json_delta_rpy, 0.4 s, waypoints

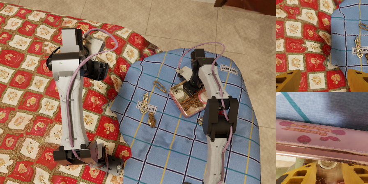R 444 -64 22, 0 0 -100, 86 -51 0, 32. L 271 311 322, 48 -2 -88, -2 -100 1, 58. Camera -68 33 1070, 37 13 -92, 32 -95 0

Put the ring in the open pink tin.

{"right": {"position": {"x": -4.9, "y": 8.5, "z": 45.1}, "rotation": {"roll": 0.4, "pitch": 0.1, "yaw": 1.0}}, "left": {"position": {"x": 0.3, "y": 0.1, "z": -0.1}, "rotation": {"roll": 0.1, "pitch": 0.0, "yaw": 0.0}, "grip": 0.61}}
